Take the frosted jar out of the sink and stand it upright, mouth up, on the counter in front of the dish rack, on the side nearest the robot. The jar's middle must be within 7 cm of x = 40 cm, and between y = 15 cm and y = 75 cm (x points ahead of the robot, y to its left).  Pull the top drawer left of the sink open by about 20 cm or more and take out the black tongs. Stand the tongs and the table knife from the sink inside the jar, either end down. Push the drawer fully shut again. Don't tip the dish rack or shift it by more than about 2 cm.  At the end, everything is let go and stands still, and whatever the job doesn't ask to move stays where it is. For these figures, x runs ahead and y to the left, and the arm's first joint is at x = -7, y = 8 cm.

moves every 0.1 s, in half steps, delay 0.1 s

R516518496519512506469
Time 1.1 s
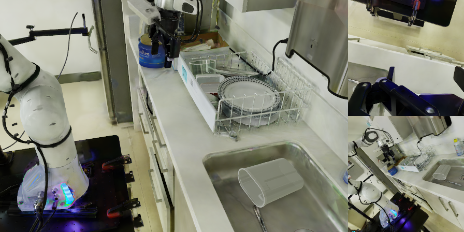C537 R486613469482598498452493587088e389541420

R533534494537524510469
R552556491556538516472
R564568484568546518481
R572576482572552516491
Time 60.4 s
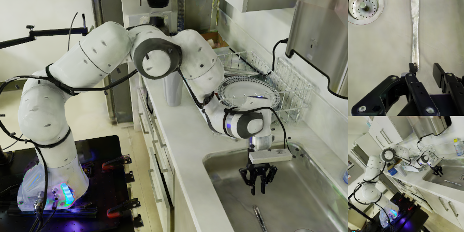C537 R573727438506591459401499484033e481589445

hold
hold
hold
hold
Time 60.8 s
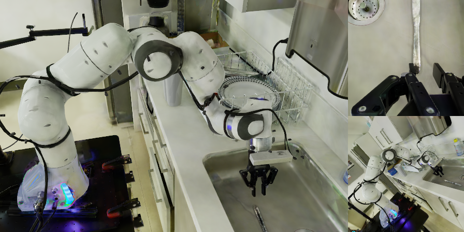C537 R574728438506591459401500484033e482591445

R496500502
R496500502
R496500502
R496500502
R496500502
R496498502
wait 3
R500526491
R501554486
R502574478
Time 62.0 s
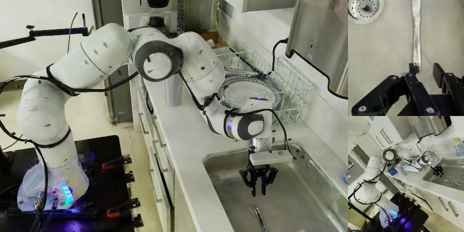C537 R573728437506591459401499485033e482591444

R508586477
R516576483
R520562487
R522544495
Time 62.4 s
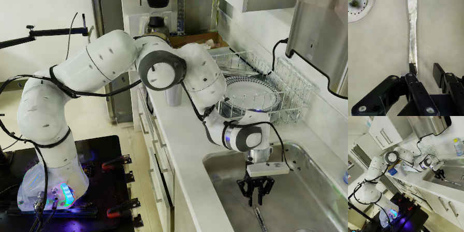C537 R571739434504591460401498485033e485597443

R522534499
R521524500
R519520501
R518518500
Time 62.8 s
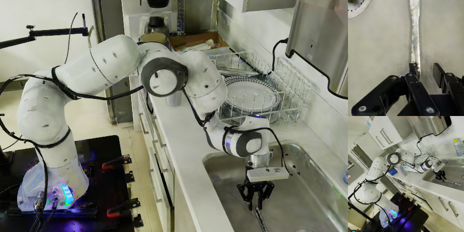C537 R572743434504591460401498485033e486601443

R516518501
R515516499
R515514499
R515510499
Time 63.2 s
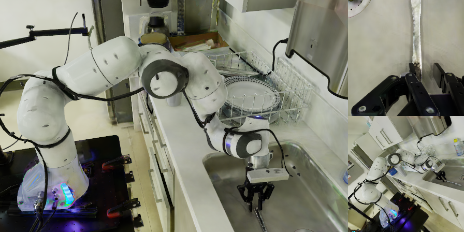C537 R572744434504591460401498485033e486603443

R515508499
R513508500
R512508498
R510508497
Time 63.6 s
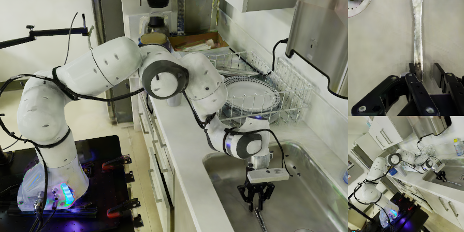C537 R573745434505591460401499485033e486603443

R507506496
R505502497
hold
hold
